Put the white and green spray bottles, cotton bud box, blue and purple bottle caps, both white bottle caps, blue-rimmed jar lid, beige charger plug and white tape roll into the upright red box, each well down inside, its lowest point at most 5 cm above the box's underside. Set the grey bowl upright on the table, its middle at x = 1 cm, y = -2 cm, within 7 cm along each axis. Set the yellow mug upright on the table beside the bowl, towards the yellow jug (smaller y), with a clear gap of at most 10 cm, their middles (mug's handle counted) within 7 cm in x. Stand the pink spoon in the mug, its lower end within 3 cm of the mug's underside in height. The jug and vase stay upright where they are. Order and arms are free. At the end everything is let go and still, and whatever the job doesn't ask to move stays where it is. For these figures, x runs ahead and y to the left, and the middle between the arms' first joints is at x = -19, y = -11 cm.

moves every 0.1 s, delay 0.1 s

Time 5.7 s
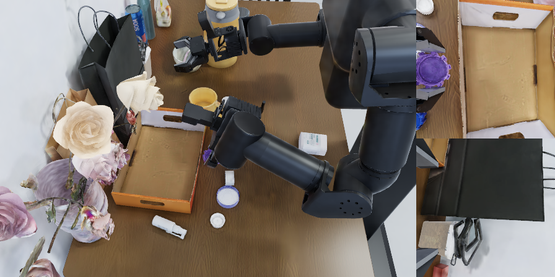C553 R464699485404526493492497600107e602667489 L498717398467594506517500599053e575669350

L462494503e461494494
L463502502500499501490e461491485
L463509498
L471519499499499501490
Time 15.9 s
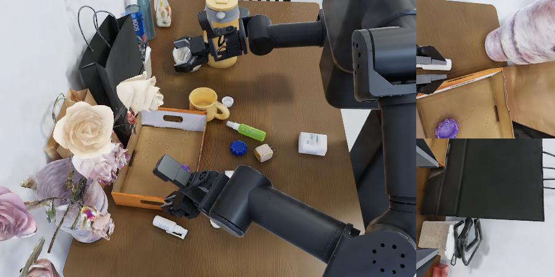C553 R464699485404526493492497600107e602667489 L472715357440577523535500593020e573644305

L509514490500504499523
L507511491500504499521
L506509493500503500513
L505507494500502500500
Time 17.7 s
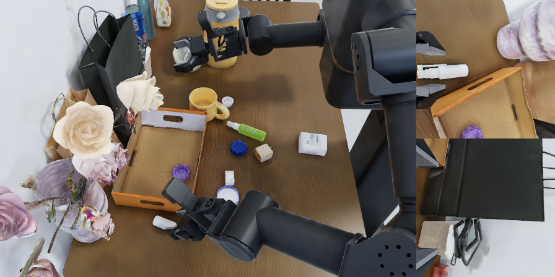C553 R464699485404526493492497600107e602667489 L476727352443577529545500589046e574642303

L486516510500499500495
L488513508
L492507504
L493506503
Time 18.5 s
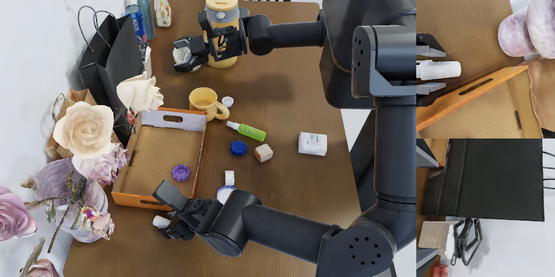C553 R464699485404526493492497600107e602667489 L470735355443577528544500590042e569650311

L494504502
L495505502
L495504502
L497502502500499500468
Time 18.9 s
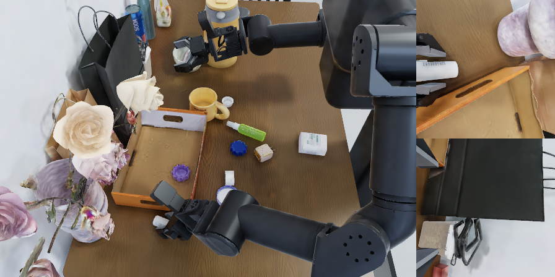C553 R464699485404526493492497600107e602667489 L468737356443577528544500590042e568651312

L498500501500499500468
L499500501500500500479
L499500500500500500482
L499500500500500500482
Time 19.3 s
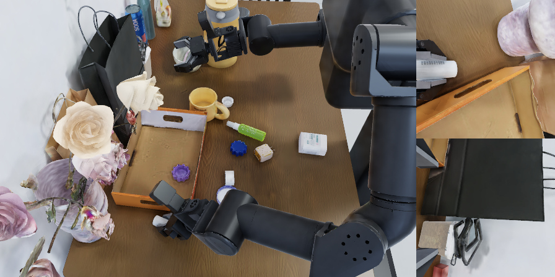C553 R464699485404526493492497600107e602667489 L467737356442577528544500590029e568650311

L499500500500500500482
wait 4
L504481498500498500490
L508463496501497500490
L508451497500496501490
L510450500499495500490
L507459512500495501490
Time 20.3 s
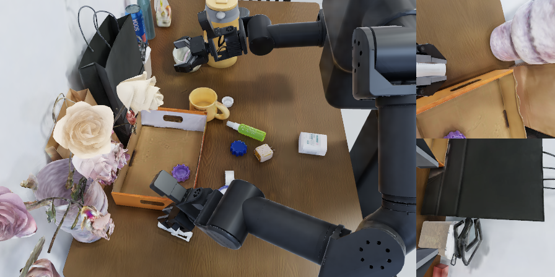C553 R464699485404526493492497600107e602667489 L471720357441577525538499593011e571647308

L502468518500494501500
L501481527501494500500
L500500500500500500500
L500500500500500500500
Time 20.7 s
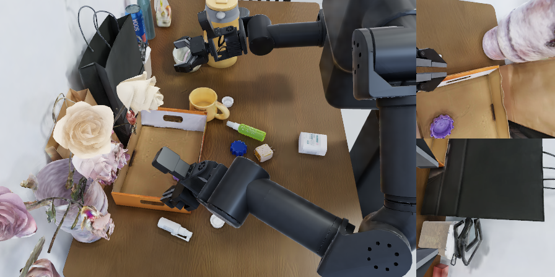C553 R464699485404526493492497600107e602667489 L471712362439577521533500595009e572647308

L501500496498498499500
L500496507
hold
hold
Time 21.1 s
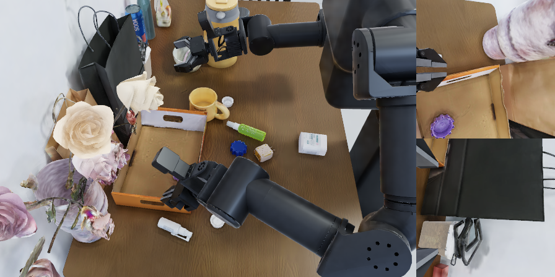C553 R464699485404526493492497600107e602667489 L471713362440577520532500595009e572647308

hold
L502507494497502495510
L504515489495504490510
L502516486495504488518
L500513488495504490513
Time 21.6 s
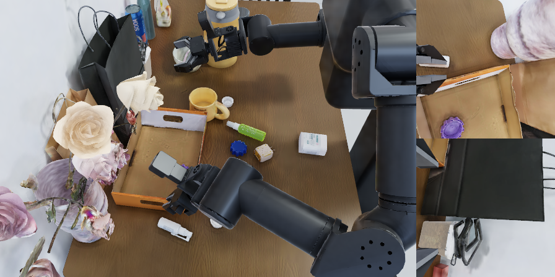C553 R464699485404526493492497600107e602667489 L474717359449584519535500594019e568647308

L499510490496504492508
L499506494498502496500
L498505494498501497512
L501507495498502495512
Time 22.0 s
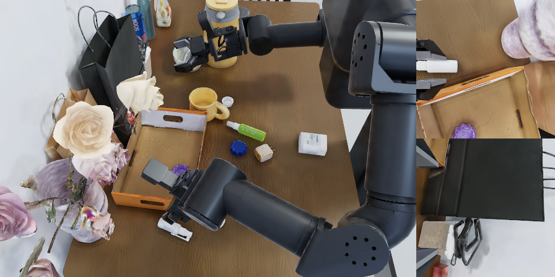C553 R464699485404526493492497600107e602667489 L474721356459589517539500592031e562646309

L500506495498502495508
L499505496498502496500
L500505496498502497500
L501505496498501497500
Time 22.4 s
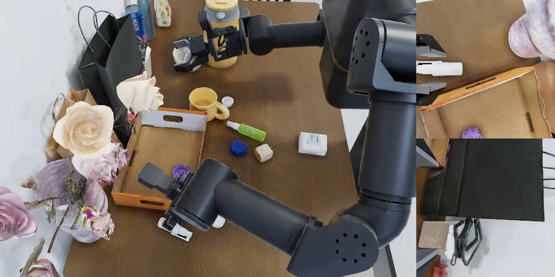C553 R464699485404526493492497600107e602667489 L474724354466593516542500591041e558645309

L501505496498501496500
L500503498
hold
hold
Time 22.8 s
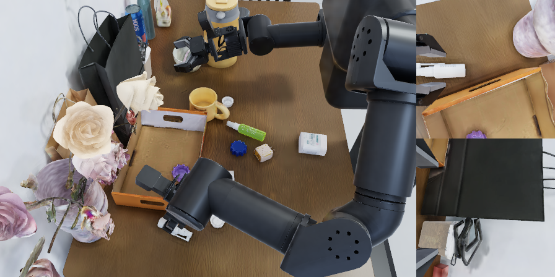C553 R464699485404526493492497600107e602667489 L475725353469594515543500590041e556645310

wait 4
L498509503
L495517505500498500500
L495520506
L495518505
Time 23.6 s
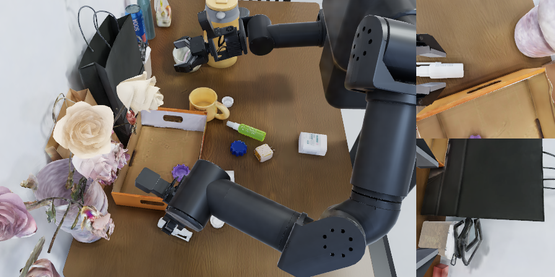C553 R464699485404526493492497600107e602667489 L473730354469594514542500591041e555647312

L496515504
L498508503
L497506502
L496507501
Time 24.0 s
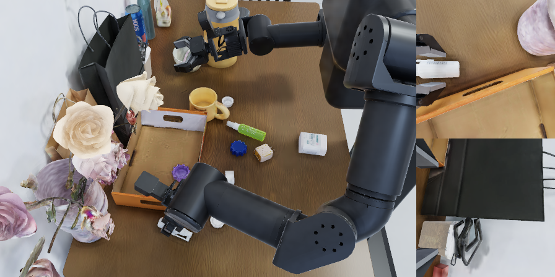C553 R464699485404526493492497600107e602667489 L472734355469594514542500591041e554649315

L497507502
L498506502
L497506502
L498506501
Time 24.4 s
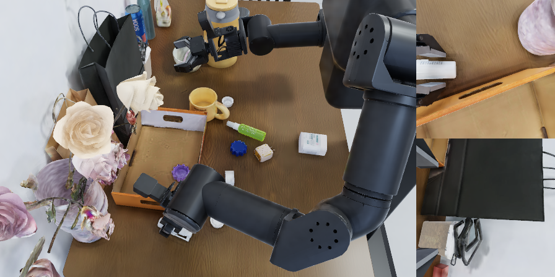C553 R464699485404526493492497600107e602667489 L471738355469594514542500591041e552649316

L498506501
L498503501500499500469
L499501501500499500469
L499500501500500500479
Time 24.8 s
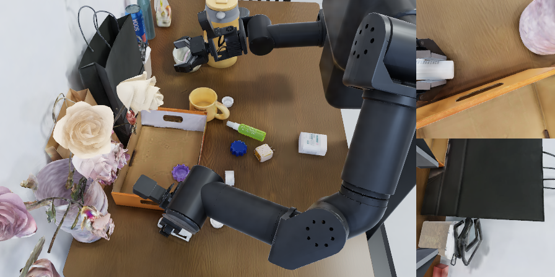C553 R464699485404526493492497600107e602667489 L471739355469594514541500591030e552650317

L500500500500500500482
L500499500500500500482
L500500500500500500482
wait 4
L502480499501499502490
L504461497501498503490
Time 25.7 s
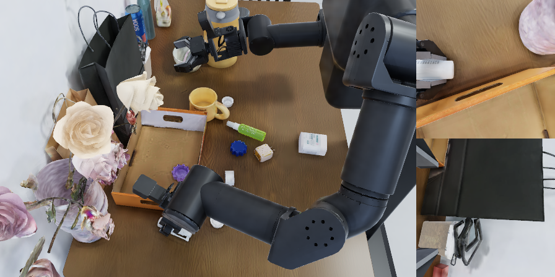C553 R464699485404526493492497600107e602667489 L471738356469594514541500591028e552650317

L506451498500497504490
L509451503501496504490
L513464514502496504490
L514478519501495504490
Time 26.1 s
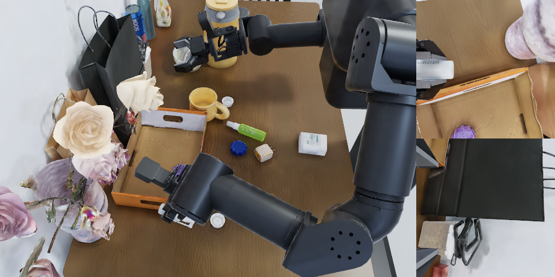C553 R464699485404526493492497600107e602667489 L473719357463592513536501593028e558649313

L515491530502495503490
L512497534502494504490
L501499534503494505490
L491498533504494505490e500514521
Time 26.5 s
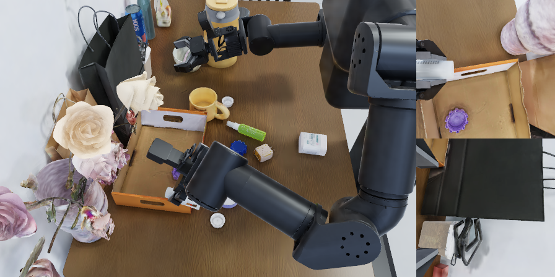C553 R464699485404526493492497600107e602667489 L477715369455589511527502596028e564656320

L482497530503494507490
L478497529503495508490
L483505525503495509490
L488514522503495510490
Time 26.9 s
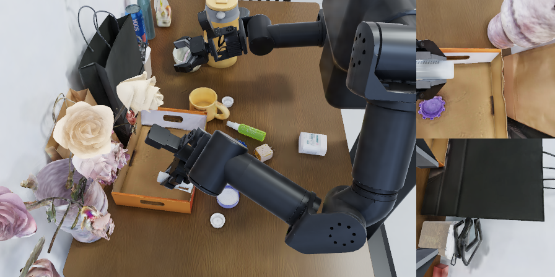C553 R464699485404526493492497600107e602667489 L469714378445583510519501598028e564660327

L498525515502497505490
L504528509501498502490
L502524503
L504515503
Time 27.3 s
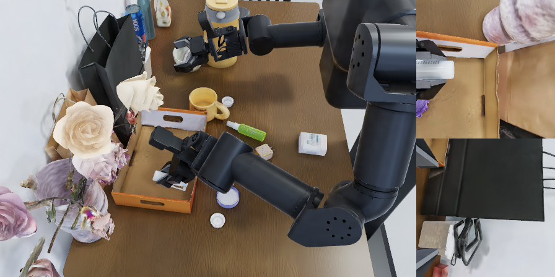C553 R464699485404526493492497600107e602667489 L466723383438578508514501599028e566663331

L502511501501500500490
L500511501
L502513500500499500490
L502510501
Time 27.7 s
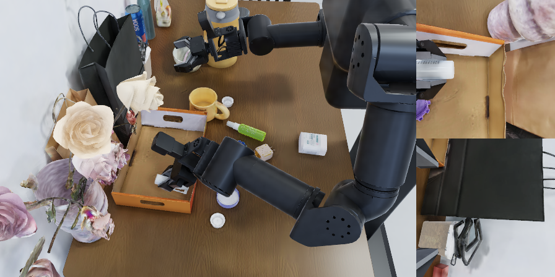C553 R464699485404526493492497600107e602667489 L466727383437577508513500599028e567663332

L502508502
L501508501501500501490
L500508501
L502509500
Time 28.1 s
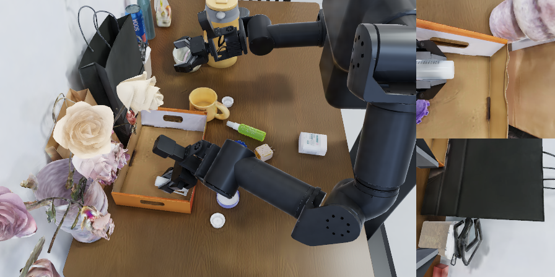C553 R464699485404526493492497600107e602667489 L466730383436576508513500599028e568664332

L502505501
L501502501500500500514
L501501501500500500512
L501501501500500500510
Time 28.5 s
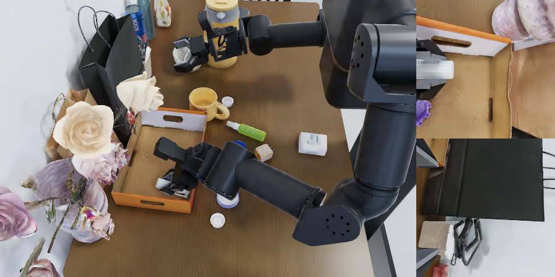C553 R464699485404526493492497600107e602667489 L467731383436576508512499599037e568664333

hold
hold
hold
hold
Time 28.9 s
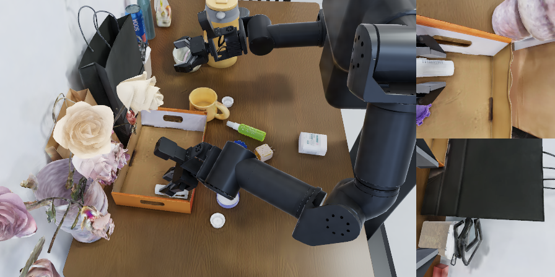C553 R464699485404526493492497600107e602667489 L467731383436576508512499599039e568663331

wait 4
L501482500499504499500
L503464500498508498500
L505457496497511498508
L511462494497513497508
L519473492496515497514
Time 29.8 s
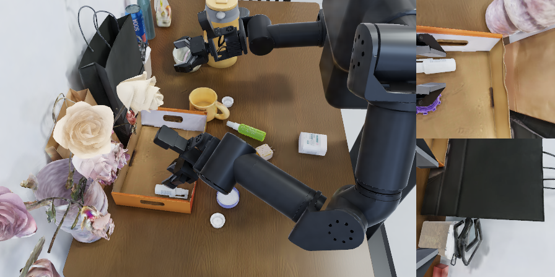C553 R464699485404526493492497600107e602667489 L472719384443581515527501596045e566659325

L523479492496516497511
L528488492496515496517
L530493492496515496512
L533499492496515496517
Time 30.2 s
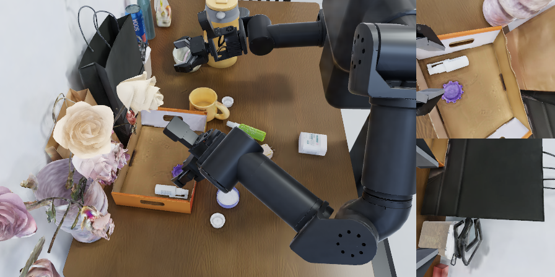C553 R464699485404526493492497600107e602667489 L483713381452584523548503588064e566652315

L534502492496516496511
L533505491495516495515
L533507491495516495510e501482483
L530509493496516496512e500483485
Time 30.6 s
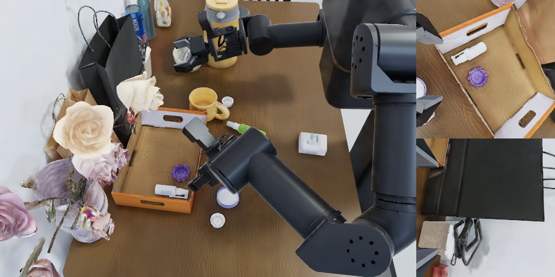C553 R464699485404526493492497600107e602667489 L495714379462588528565504576080e566645307

L532512494496516495507
L528514494496515495507
L520512495497512496500
L516510496497510497500
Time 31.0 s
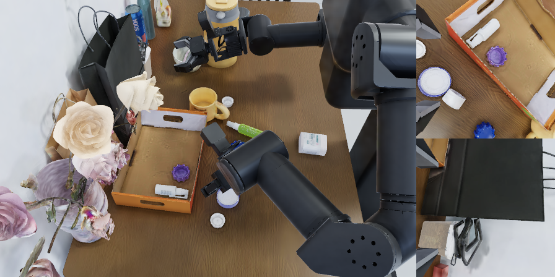C553 R464699485404526493492497600107e602667489 L507720377474592531580502560091e566639302

L508506497498505499500
L506505498499504499500
L506506498499505499500
L506507498499505499500
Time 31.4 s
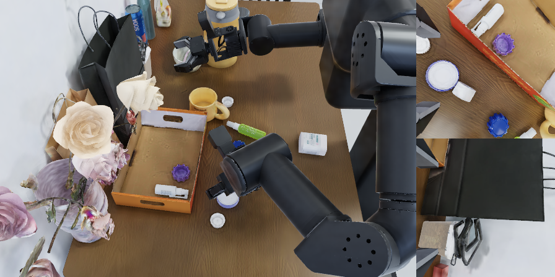C553 R464699485404526493492497600107e602667489 L511723377480593531585501552092e564637301

L505505498499503499500
L504504498499503499500
L504504498499503499500
L503504498499503499500
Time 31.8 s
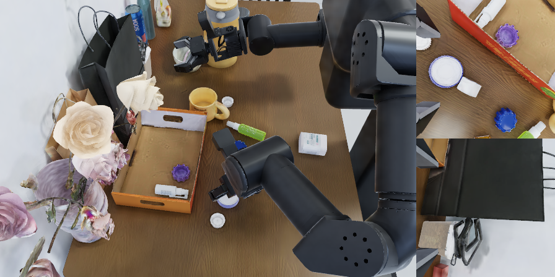C553 R464699485404526493492497600107e602667489 L514726376483594530588500548092e564637301

L503504498499503499500
L501502498
hold
hold
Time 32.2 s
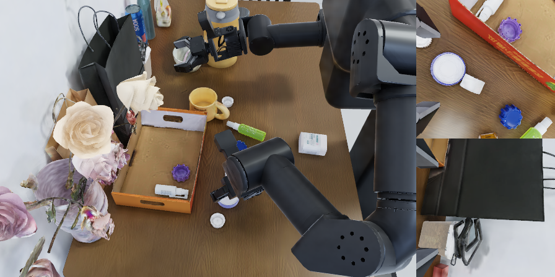C553 R464699485404526493492497600107e602667489 L515727376485594530589500546092e563637301

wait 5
L499509502
L498517504
L499520508
L498518508
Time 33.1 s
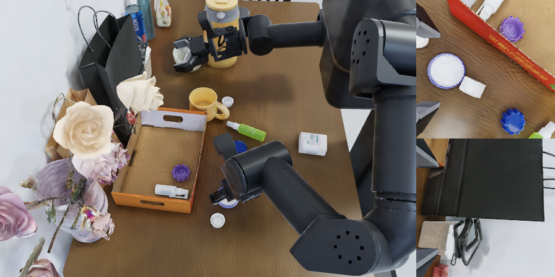C553 R464699485404526493492497600107e602667489 L514731376484594530589500546092e563639302

L498515507
L500509504
L500507504
L499507504
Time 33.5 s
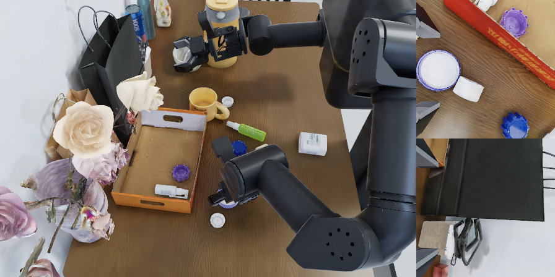C553 R464699485404526493492497600107e602667489 L513736378484594530589500546092e562642305

L499507504
L499507503
L499507503
L500506504
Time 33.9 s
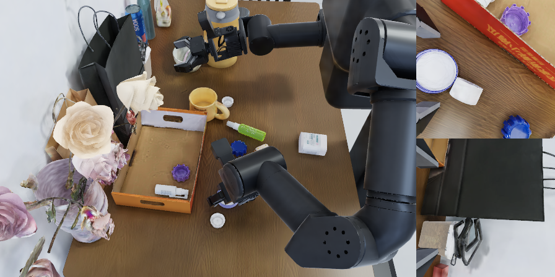C553 R464699485404526493492497600107e602667489 L512739379484594530589500546092e562644306

L500506504
L500504503501500500460
L500501502501500500460
L500500501500500500465
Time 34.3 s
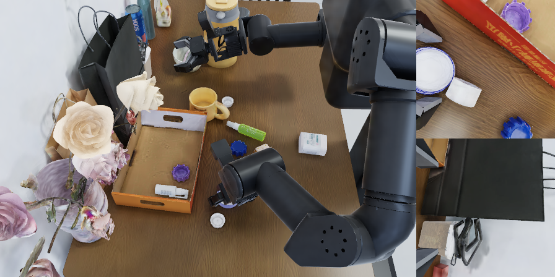C553 R464699485404526493492497600107e602667489 L512741380485594531589500546065e562645307

L500499499499500500482
L501499500500500500482
L500499500500500500482
hold
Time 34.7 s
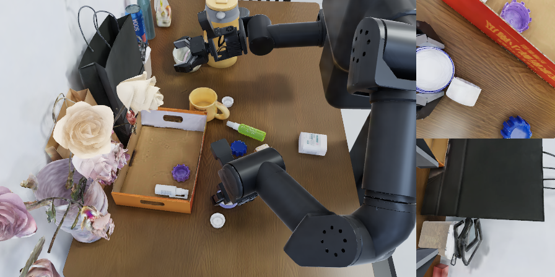C553 R464699485404526493492497600107e602667489 L512741380485594530589500545065e562644307

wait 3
L502480499501499501490
L503460497501498501490
L498449497502497502490
L494446501503496503490
L488457508502495504490
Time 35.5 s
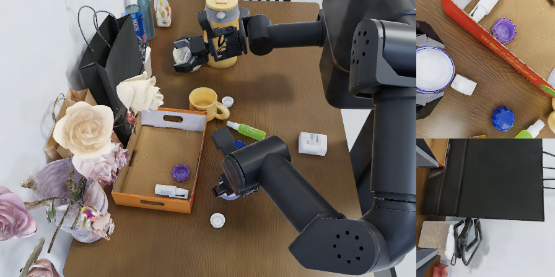C553 R464699485404526493492497600107e602667489 L513725380483593532587500549065e563640303

L483469515502495503490
L480481524504496503490
L475487526504495504490
L476494527504495502490
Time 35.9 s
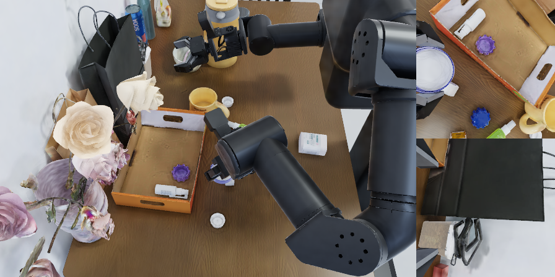C553 R464699485404526493492497600107e602667489 L505713387475591534583502555065e561643307

L474497529504495502490
L474498529503495503490
L475498529503496503490
L475499529503496503490
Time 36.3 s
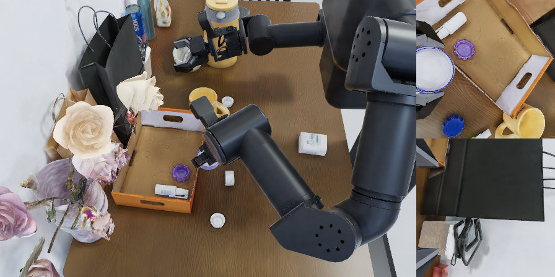C553 R464699485404526493492497600107e602667489 L495712398470588536579502561065e556651317

L476500528503495502490
L477499529504495502490
L476499528503496502490e484507523
L476499528503496503490e483505523
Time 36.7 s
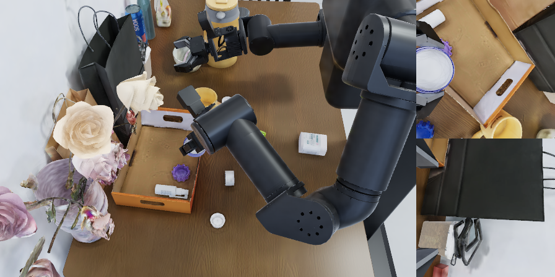C553 R464699485404526493492497600107e602667489 L485712408465586537575502566065e551657328

L475499528503496503490
L476499529503495502490
L476499529503495502490
L476500529504496503490
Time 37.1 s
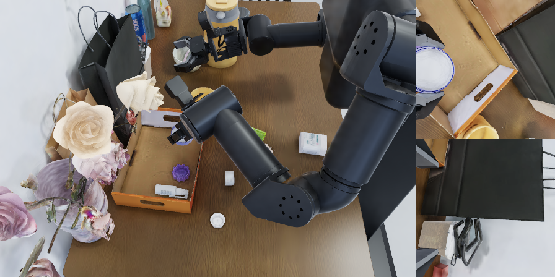C553 R464699485404526493492497600107e602667489 L476712418460583538571502570065e546659336

L476501528503496503490
L478507527503495502490
L478511528503495502490
L484521522503496501490
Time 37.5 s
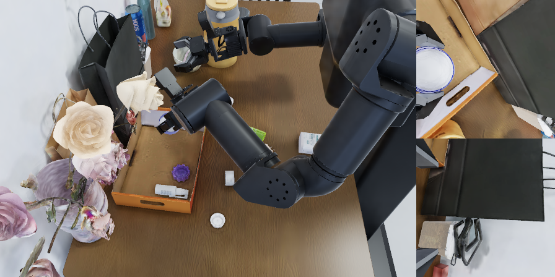C553 R464699485404526493492497600107e602667489 L466714428454580539566501575065e543660346

L487526519503497502490e494500516
L493530510501497501490e497500510
L497528505
L498523503500499500490
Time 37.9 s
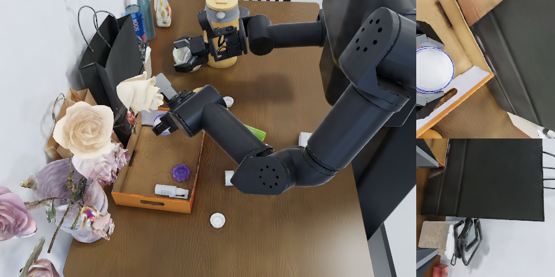C553 R464699485404526493492497600107e602667489 L461725434450578539562500579065e541660353

L500513502
L501510501
L501511501501499501490
L502513501
